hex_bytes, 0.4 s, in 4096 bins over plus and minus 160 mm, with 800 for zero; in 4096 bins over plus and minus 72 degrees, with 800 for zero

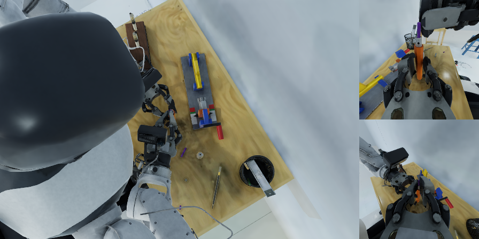R -28 1160 204, 19 13 97, 98 -9 -18, 4. L -26 1240 216, 71 0 -70, -70 1 -71, 18. Camera 1359, 0 99 16, 100 0 0

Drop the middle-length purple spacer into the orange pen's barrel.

7E5813810803802856FFF80A804806800800800FFF
